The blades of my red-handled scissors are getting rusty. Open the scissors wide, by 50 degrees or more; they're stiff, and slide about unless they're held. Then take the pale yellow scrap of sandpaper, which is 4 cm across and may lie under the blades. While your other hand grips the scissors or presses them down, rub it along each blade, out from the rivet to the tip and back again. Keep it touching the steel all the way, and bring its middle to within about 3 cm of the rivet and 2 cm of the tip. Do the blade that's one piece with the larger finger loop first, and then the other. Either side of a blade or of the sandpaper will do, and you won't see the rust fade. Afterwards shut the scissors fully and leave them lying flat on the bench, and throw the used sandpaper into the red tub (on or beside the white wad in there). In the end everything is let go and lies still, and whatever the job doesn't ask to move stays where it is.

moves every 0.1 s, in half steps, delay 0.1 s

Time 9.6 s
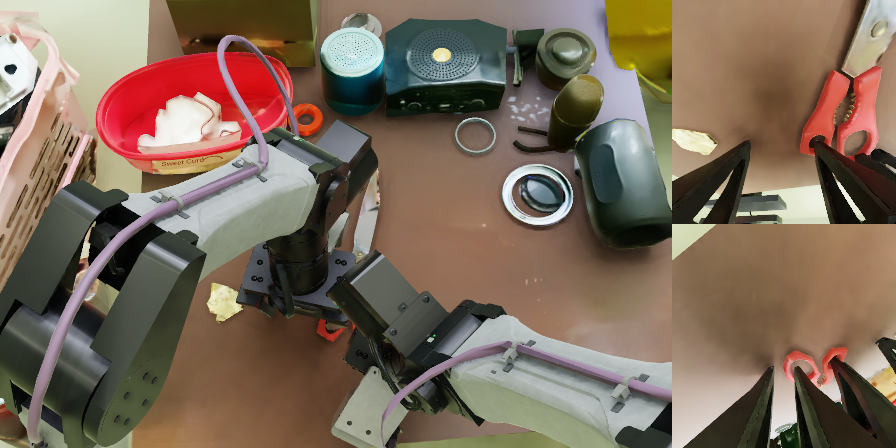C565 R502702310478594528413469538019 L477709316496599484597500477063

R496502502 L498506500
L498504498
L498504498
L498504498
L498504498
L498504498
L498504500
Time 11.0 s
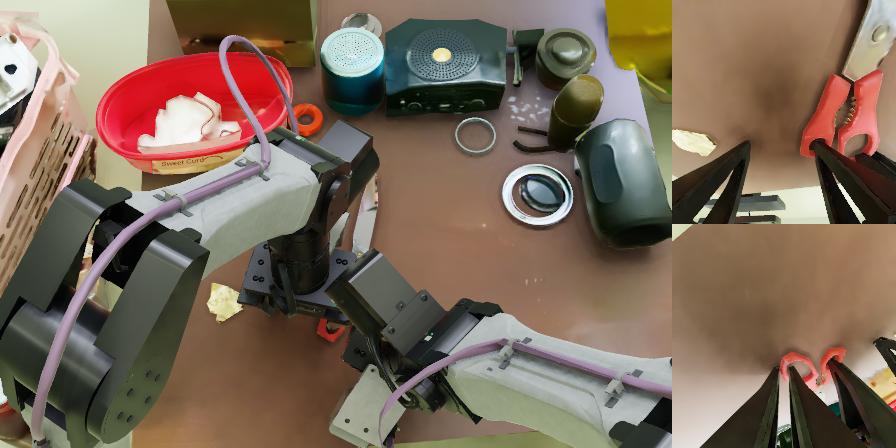C565 R501702310478593528413468538008 L477709316495599484598501478063

R496496502502498502492
R494488498502500504492 L494492504502512508500
R494482494 L484488510506528514500
R494482486 L472484523508556514500
R496484478 L459482533508580510500
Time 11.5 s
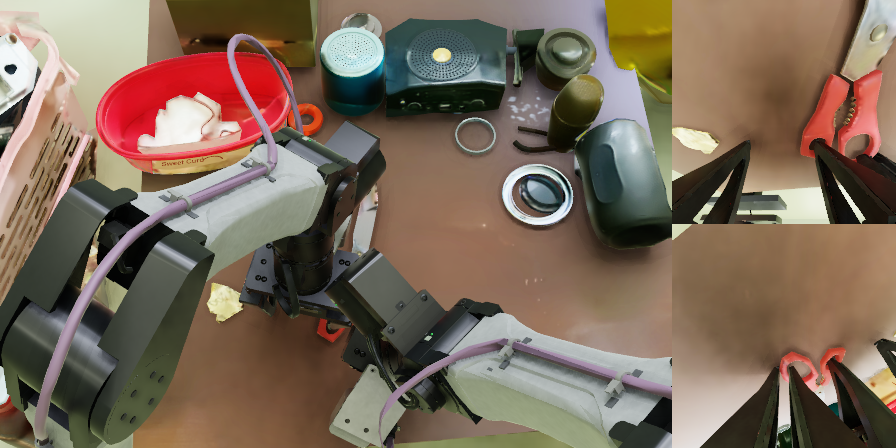C565 R501702310478593528413468538008 L477709316492599486596505474063

R495484470 L453488545504604508500
R493484464504500506492 L455492555502618504500
R491484462504500506492 L465496563502626504500
R491484462504500506492 L477500566502628502500
R491484468504502506492 L495500568504620500500
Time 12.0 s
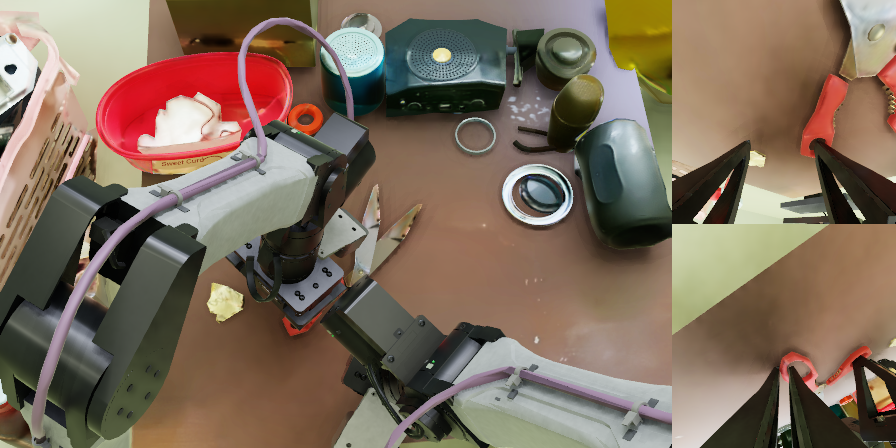C565 R502702303479594528412469537008 L469708326482598496559507420063

R491486472502502508492 L507500566504612500500
R494496476502502506492 L515502556504594498500
R496504478500502504492 L517502546502578498500
R494504484 L513500532502552498500
R496504486 L508496522502534498500
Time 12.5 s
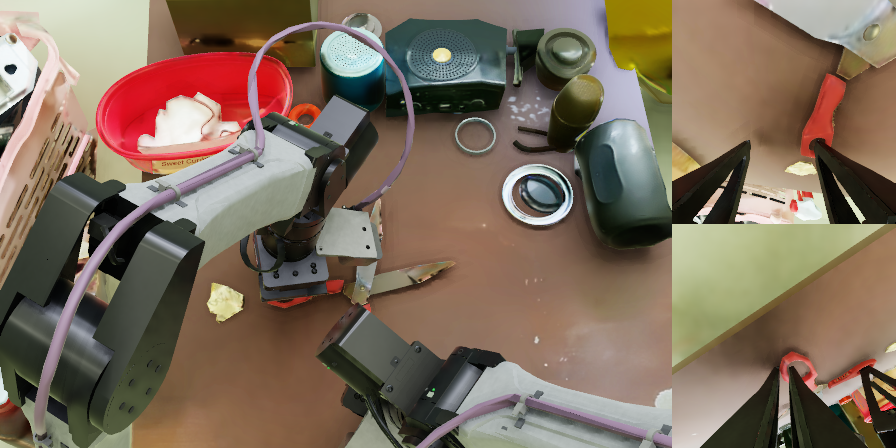C565 R502702300480593529413469538008 L471707336482598507514509401063

R496504486 L500492506502510498500
R496504486 L496488496502492496500
R496504486 L494470494502490496500
R496504486 L494454494502492496500
R498502488 L494432494502494496500
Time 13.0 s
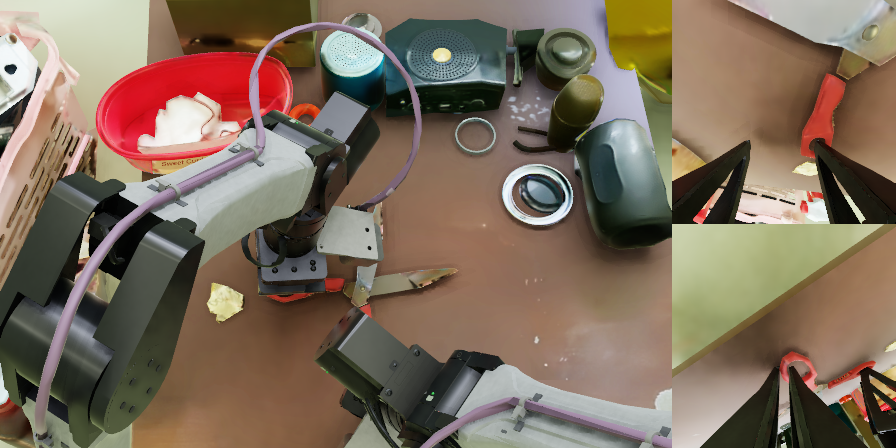C565 R501702299479593530413468538008 L471707337482598508510510401063

R500502490 L496412496504494494500
R504502494 L480416492510482484500
R506502496 L464432481512470476500
R506502498 L433462461513450466500
R506500498 L417484454515436458500
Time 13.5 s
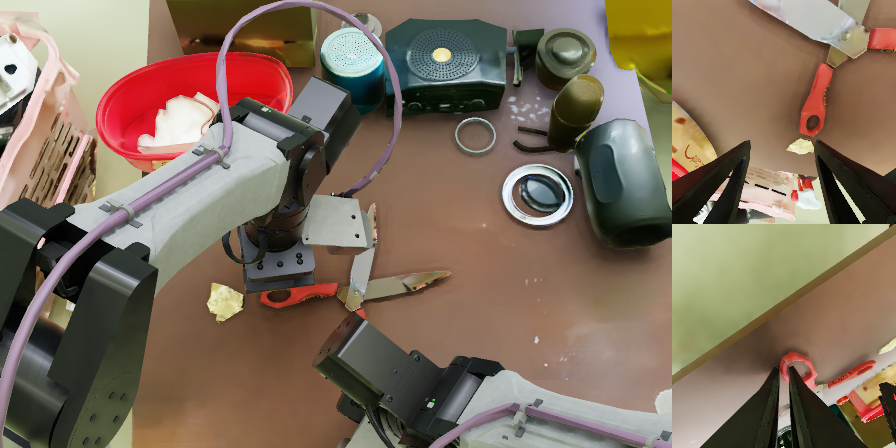C565 R500702298477593529414466537008 L464699333487599508524511404063

R506502498 L435496463513440460500
R506502498 L462496483515452464500
R506500500 L494490506515472474500
R506502500 L508488510512488480500
R506500500 L512480516512496486500
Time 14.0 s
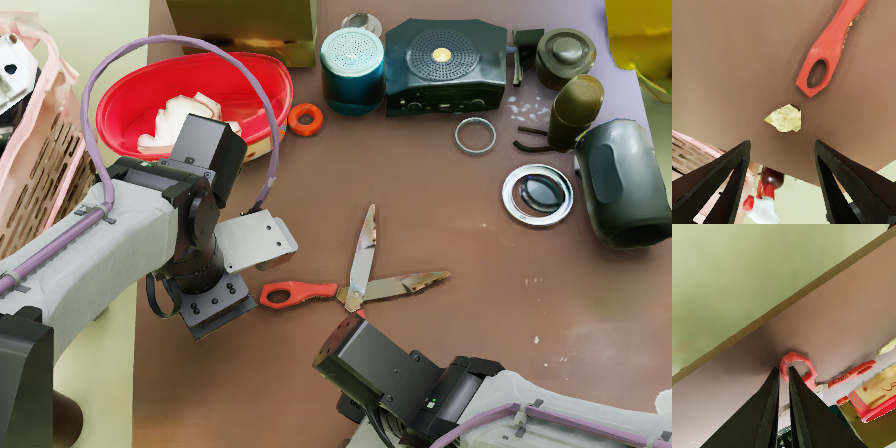C565 R500702298476593529414466537008 L453702324499600508552507415063

R506502500 L508478514510498490500
R506500500 L506478510510498492500
R506502500 L504478508508498492500
R504502500 L504482508508498494500
L502490504
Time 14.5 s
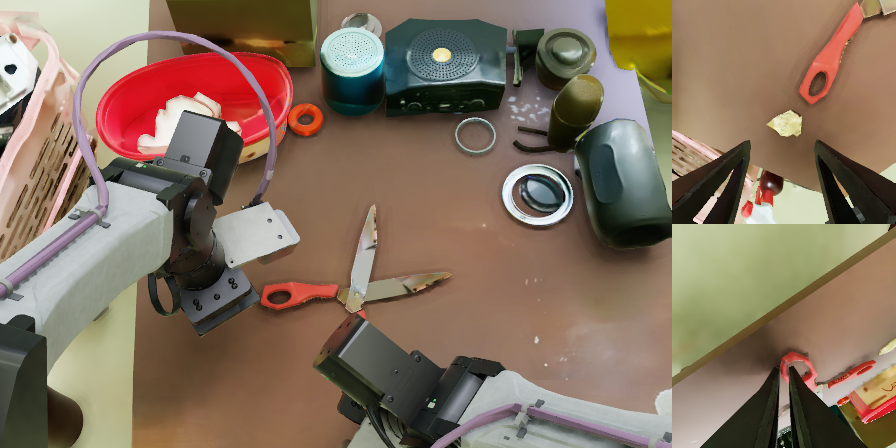C565 R500702298477593529413467537008 L454700325503599511553508416063

hold
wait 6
L498516498496500502500
L498532498490500502500
L498546496486500504500
L498558494482500504500
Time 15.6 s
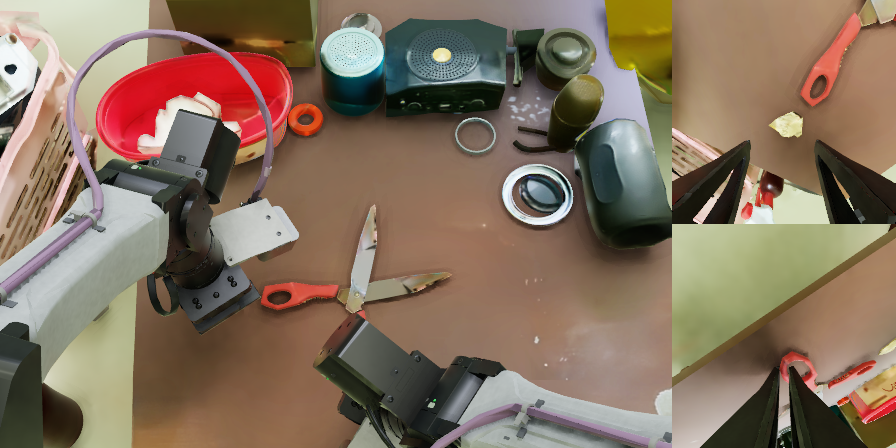C565 R500702298477593529413467537008 L455702326503599511554507416063

L498552496484500504500
L500544498486500504500
L500536500488500502500
L500532502490500502500
L500522504492500502500
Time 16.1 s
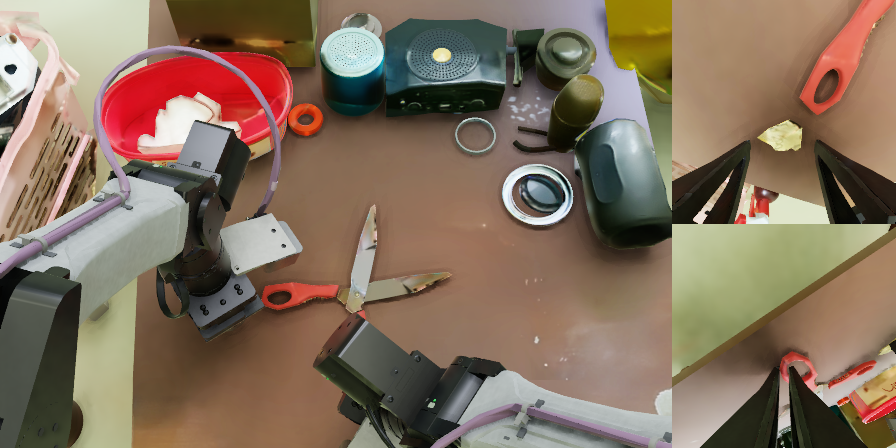C565 R500702298477593529413467537008 L454709324501600503554502416063

L500514506
L502508506
L502506508
L502506508
L500506504
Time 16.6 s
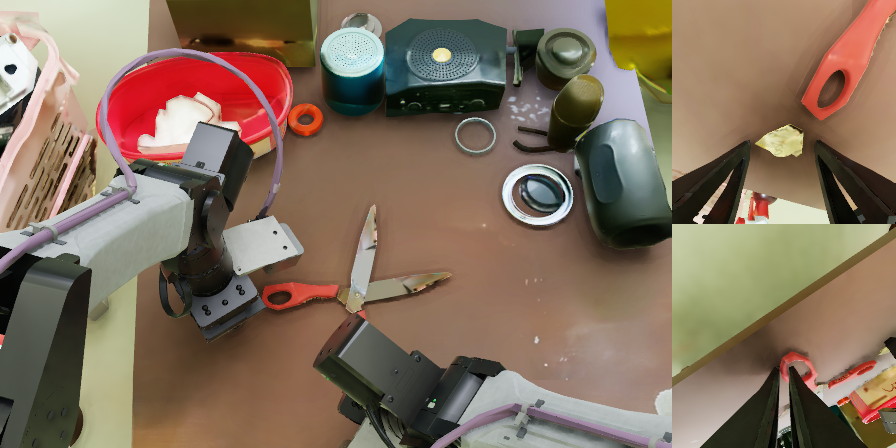C565 R500702298477593529413467537008 L454710325501600502554501416063

L498506500
L498506498
L498506496
L498506496
L498506496
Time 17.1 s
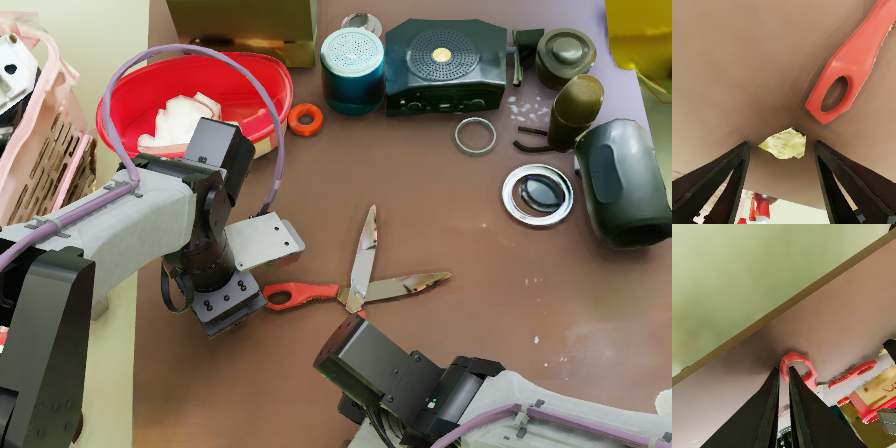C565 R500702298477593529413467537008 L455710325501600501554501416063

L498506496
L498504496
L498504496
L498506496
R500500500500500500508 L498502498500500500495
L498498498502500500495
L500498498500502500495
L500498496500502500495
L500498496500502500495
L500498496500502500495
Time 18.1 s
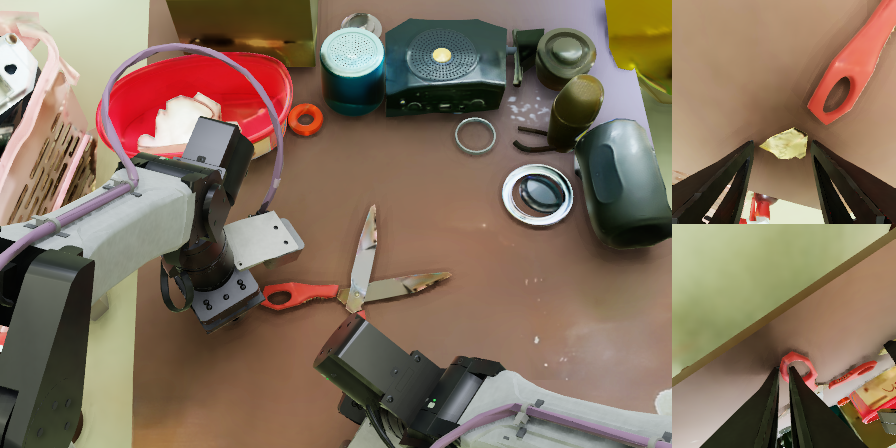C565 R500702298477593529413467537009 L454710326501600502554501416054

R500502500 L500496496502502500495
R500504500 L500494498502502500495
R500504500 L500476498502502500495
R502504500 L500458498504500500495
R500504500 L510450500502492500495
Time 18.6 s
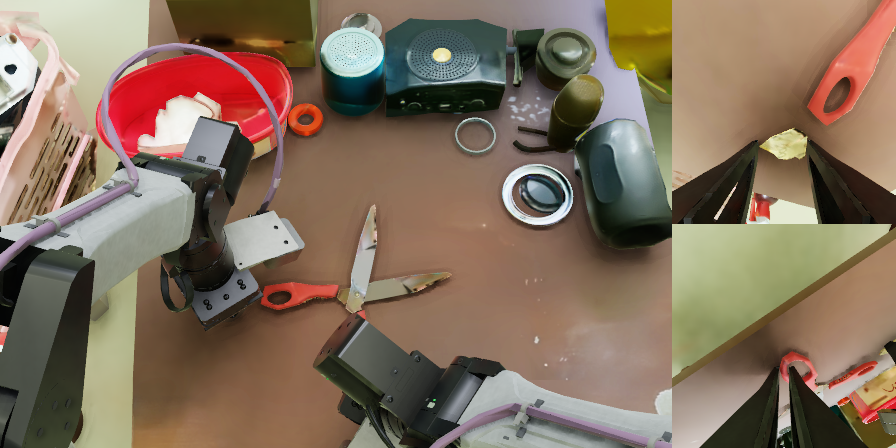C565 R500702298477593529413467537009 L454710325501600501554500416046

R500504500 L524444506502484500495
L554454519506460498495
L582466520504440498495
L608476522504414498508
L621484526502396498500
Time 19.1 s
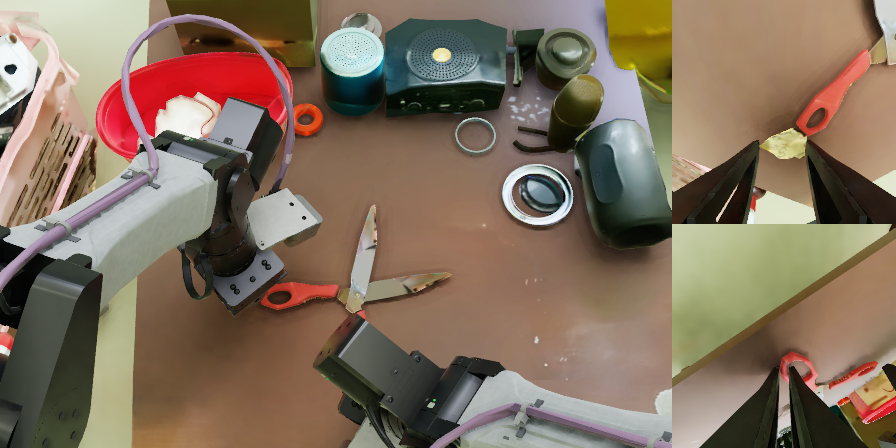C565 R500702298477593529413467537009 L465705328501600503571501430045

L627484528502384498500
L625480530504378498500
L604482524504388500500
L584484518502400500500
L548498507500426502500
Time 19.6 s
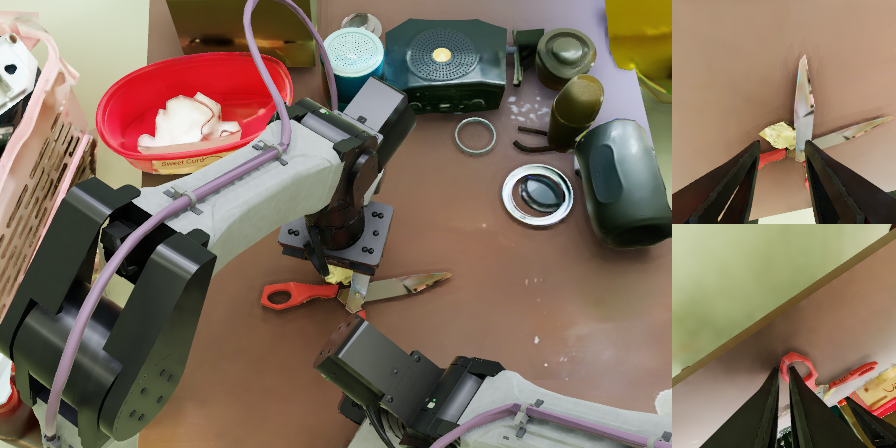C565 R500702298477593529413467537009 L492704332502600505599499484043

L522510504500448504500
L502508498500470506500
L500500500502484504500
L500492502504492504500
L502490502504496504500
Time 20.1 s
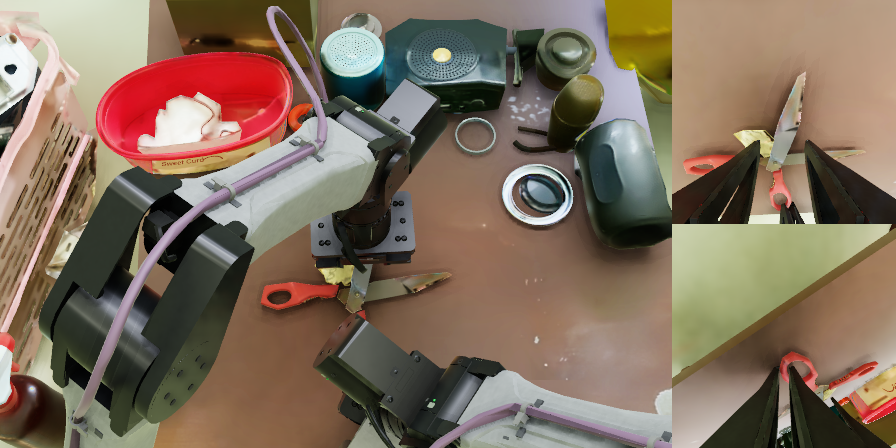C565 R500702298477593529413467537009 L495706331501600503600499505043

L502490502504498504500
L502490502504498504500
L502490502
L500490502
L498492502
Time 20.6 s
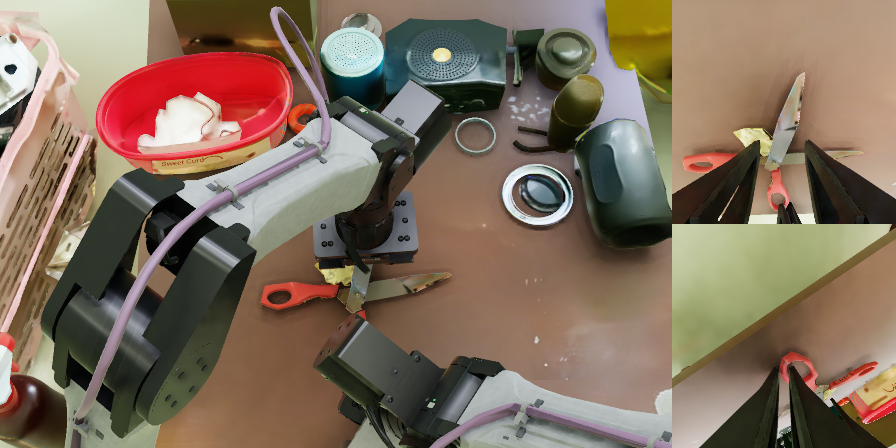C565 R500702298477593529413467537009 L495706331499600504600500506043

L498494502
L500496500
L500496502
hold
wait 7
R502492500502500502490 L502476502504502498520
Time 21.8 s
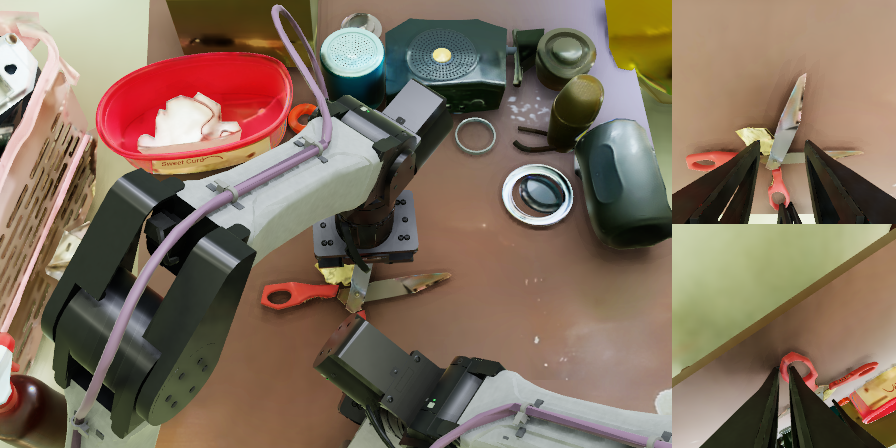C565 R500702298477593529413467538009 L495706331498600505600501506043

R502480498502502504491 L502456504506504496520
R510480494 L490454500508522494511
R514482490502504504492 L480458496510538494500
R514482490504506506492 L464474487510562496500
R512482492504506506492 L452492481508578498500
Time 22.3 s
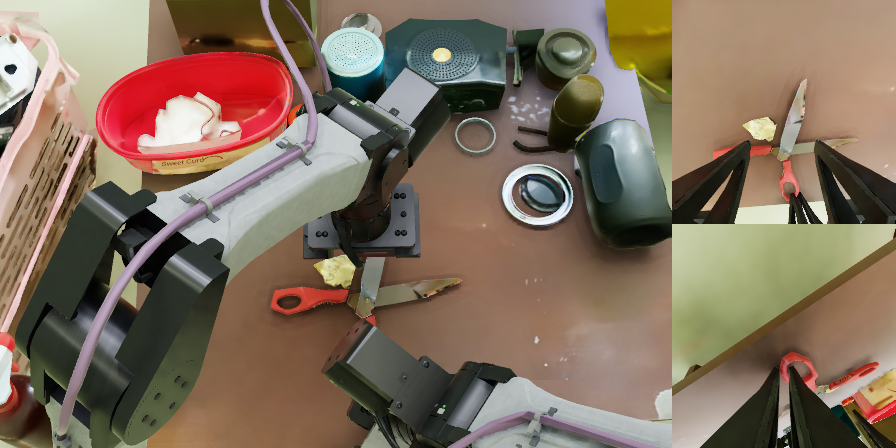C565 R503702296478594528413468539008 L494699331502600509600499496062

R510482490504506506492 L456510485504574500500
R508484490504506506492 L470516491502564498500
R506494492504504506492 L490514496502544498500
R506504494502504504492 L498510496502528496500
R500504498 L504504500502516494500
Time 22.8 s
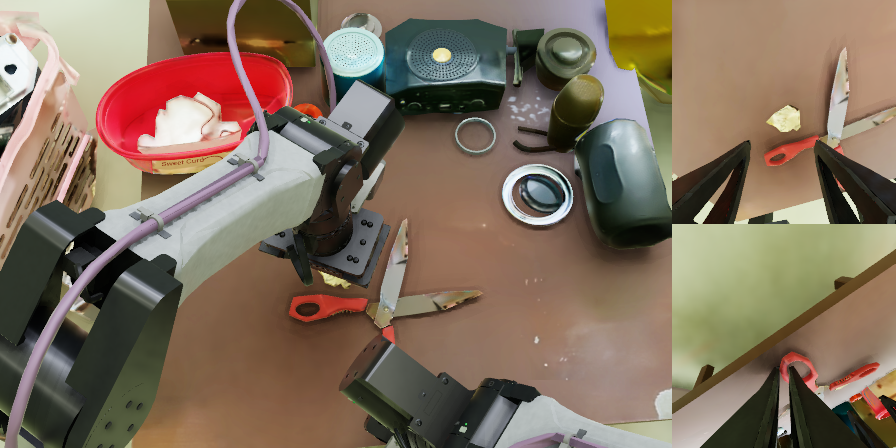C565 R507702293479593529415468542008 L485700330503600509593501462062

L504502500502510494500
L502502498502506494500
L500502498500504496500
hold
hold
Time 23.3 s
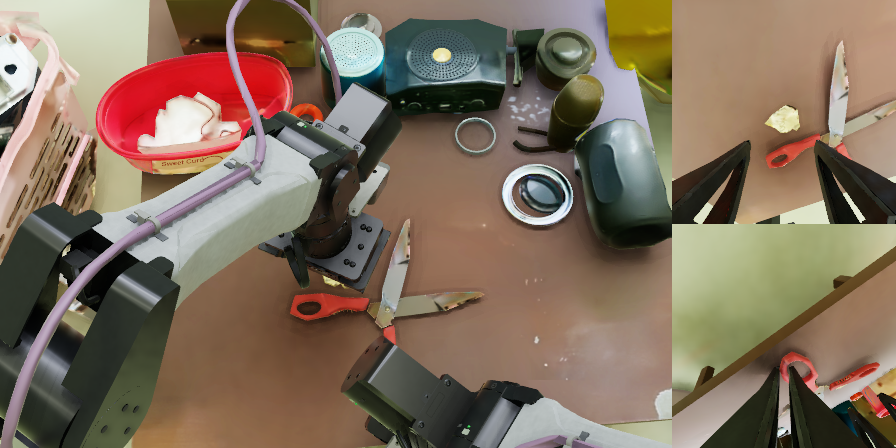C565 R507702293479593529415467542008 L485701330504599509591500457062

hold
hold
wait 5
L500514502496490502500
L498530504492482504500
L498546506490476506500
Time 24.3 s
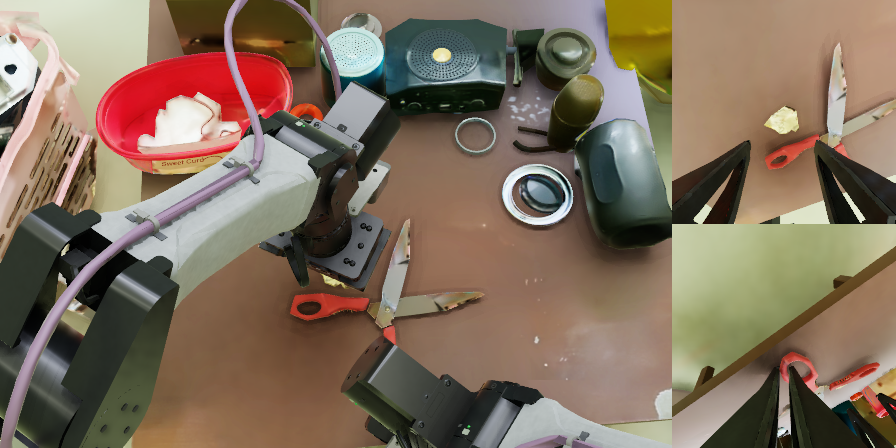C565 R507702293479593529416467542008 L486701330506599509591499459062

L500560508486472508500
L502558508488478508500
L504546510490486506500
L504534510494490504500
L504532512494492504500
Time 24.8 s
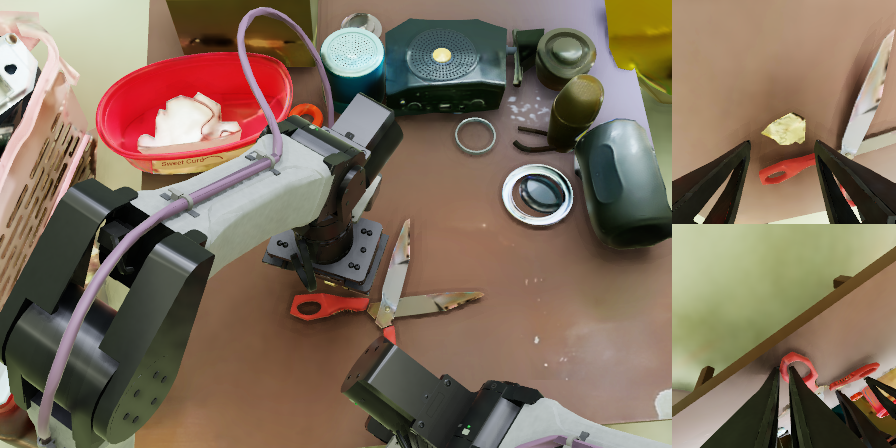C565 R507702293479593529416467542008 L485708329501600503594500467062

L504528508494494504500
L504524506496496504500
L502518504496496502500
L502516504
L502516504
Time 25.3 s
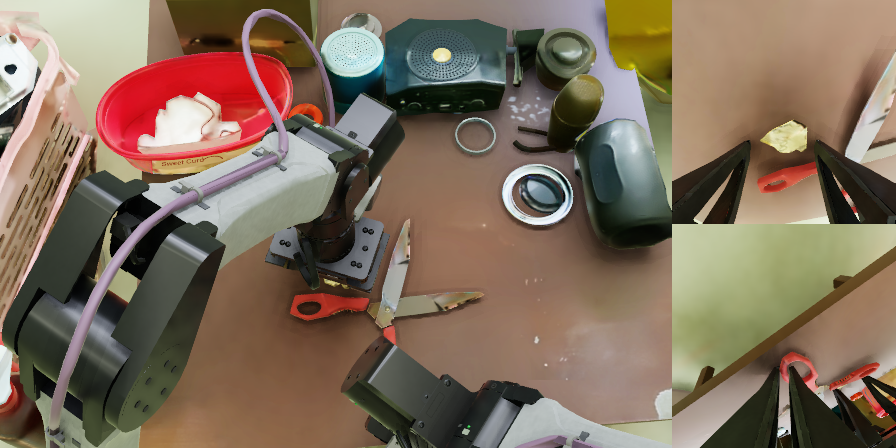C565 R507702293479593529416467542008 L485710330501600502595500468062

L502516504
L502514504
L502510502
L500510498
L498510498
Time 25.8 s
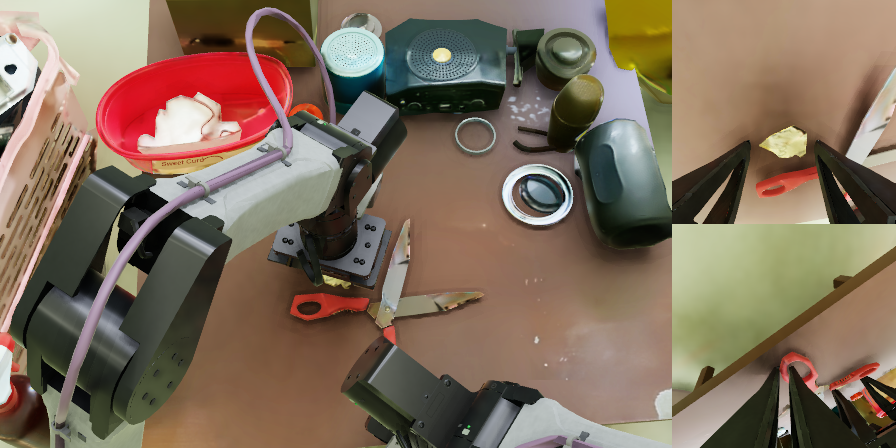C565 R507702293479593529416467542008 L486710330500600501595500470062

L498510498
L498510498
L498510498
L498508498
L498508498
L498510498
L498508498
L500500498500500500495
L500492500502500500495
L502494500502500500495
L502494498502500500495
L500498498500500500495
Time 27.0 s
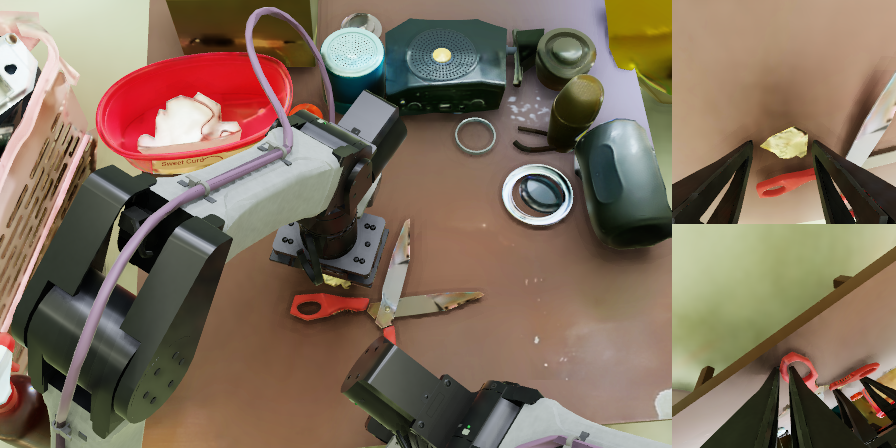C565 R507702293479593529416467542008 L485710331500600502595501470057

L500504494498502500495
L500504494498502502495
L500504494498502502495
L498504494498502502495
L498504494498502500495
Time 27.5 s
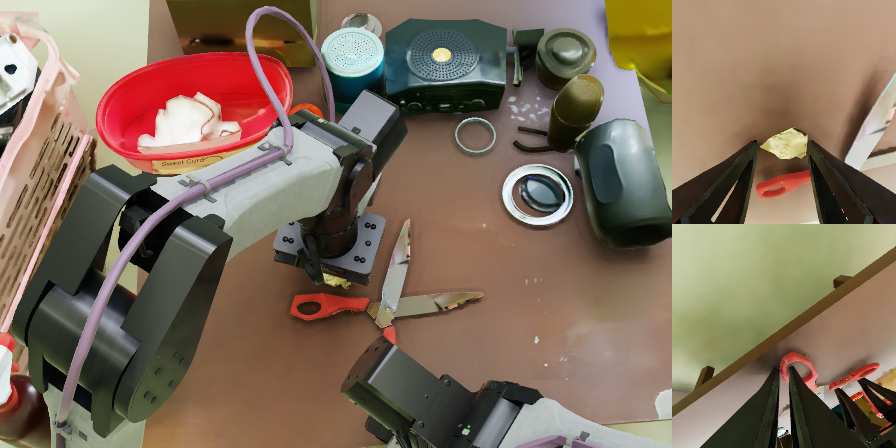C565 R507702293479593529416467542008 L486710331500600502596501470048

L498504494498502500495
L498504494498502502495
L498504492498502502495
L498504492498502502495
L498504494498502500508
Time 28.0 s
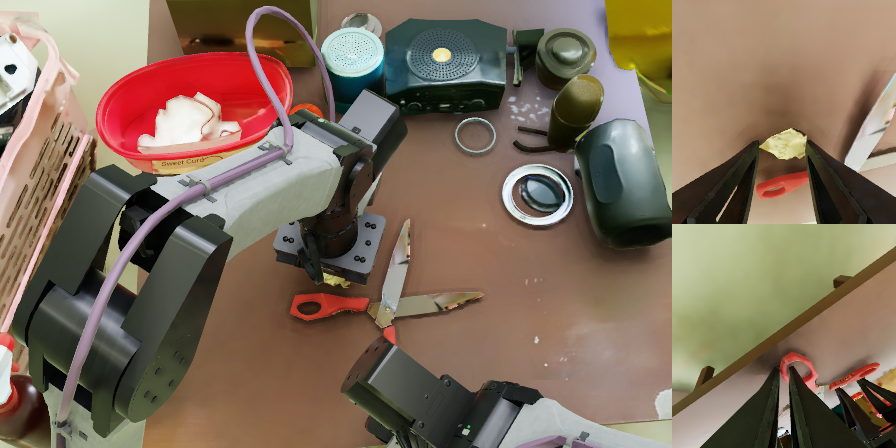C565 R507702293479593529416467542008 L486710331500600502596501470045

L498504494
L498504492
L498504492
L498504494
L500482496500500500500
L502462498502500498500
L502452496
L502444496500498500500
L520444498502490500500
